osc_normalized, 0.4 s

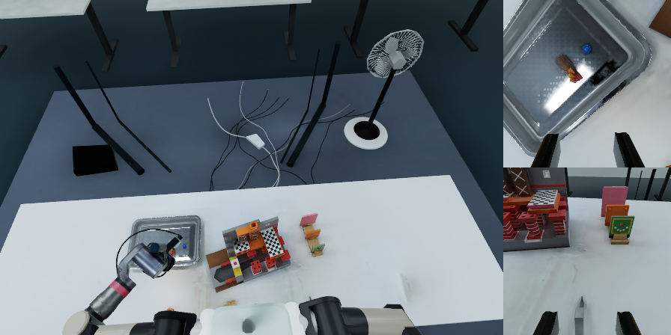R 89 -294 111, 92 14 -36, 15 -99 0, 47. L 346 344 169, 35 0 -94, -66 -71 -25, 46. Camera -96 -14 1426, 57 -3 -82, -8 -100 -2

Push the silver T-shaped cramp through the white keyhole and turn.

[-0.084, 0.032, -0.012, -0.001, 0.049, -0.006, -0.96, 0.000, 0.000, 0.000, 0.000, 0.000, 0.000, -0.92]
